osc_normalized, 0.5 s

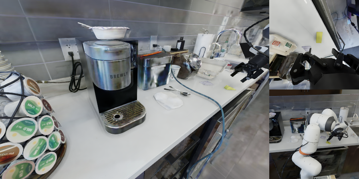R 512 -318 82, 33 43 -84, -80 61 0, 88. Camera 328 606 370, 73 -47 -50, -54 -84 1

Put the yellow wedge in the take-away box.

[0.039, 0.008, -0.156, 0.000, 0.000, 0.000, -0.98]
